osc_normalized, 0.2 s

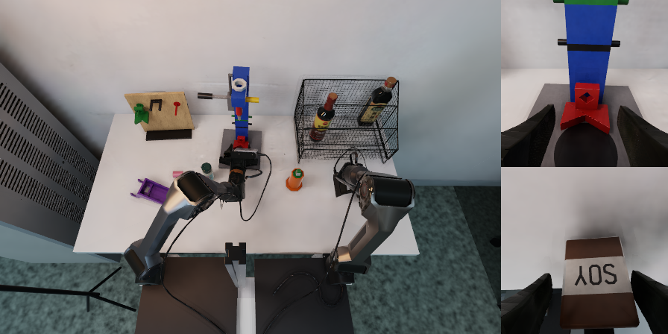R 254 -456 40, 1 -62 -78, 100 0 1, 79. L 438 23 61, 96 -6 -26, -7 -100 0, 60. Camera -110 0 965, 46 -2 -89, 0 -100 2

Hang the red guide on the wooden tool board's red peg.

[0.000, 0.002, -0.001, 0.000, 0.000, 0.000, -0.59, 0.000, 0.000, 0.000, 0.000, 0.000, 0.000, -0.20]
